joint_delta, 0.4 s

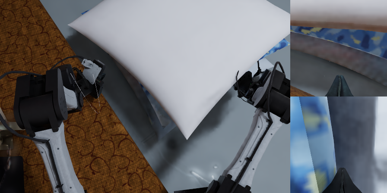R joints -39 176 96 26 -41 47, 464 -408 197, 76 23 -61, -58 -20 -79, 0. L joints 6 146 62 36 38 33, 474 126 329, 60 -55 -58, -67 -75 1, 0. Camera 57 -4 1264, 32 -2 -95, -11 -99 -2

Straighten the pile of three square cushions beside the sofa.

R490518511463425445500 L480523530503483480500
